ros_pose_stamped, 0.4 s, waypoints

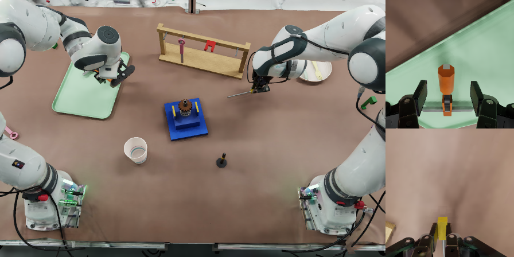R 452 -280 50, -4 19 -98, -96 -29 -2, 13. L 491 374 69, 21 25 -94, -77 64 0, 55. Camera -262 6 1100, 44 -1 -90, 1 -100 2
right_pose: {position: {x: 0.4520, y: -0.2800, z: 0.0504}, orientation: {x: -0.800, y: 0.592, z: 0.072, w: 0.066}}
right_gripper: {position: 0.0132}
left_pose: {position: {x: 0.4908, y: 0.3737, z: 0.0691}, orientation: {x: -0.416, y: 0.894, z: 0.073, w: 0.150}}
left_gripper: {position: 0.0555}

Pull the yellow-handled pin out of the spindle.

right_pose: {position: {x: 0.4592, y: -0.2740, z: 0.0387}, orientation: {x: -0.797, y: 0.596, z: 0.077, w: 0.062}}
right_gripper: {position: 0.0000}
left_pose: {position: {x: 0.4937, y: 0.3717, z: 0.0754}, orientation: {x: -0.418, y: 0.892, z: 0.071, w: 0.155}}
left_gripper: {position: 0.0559}
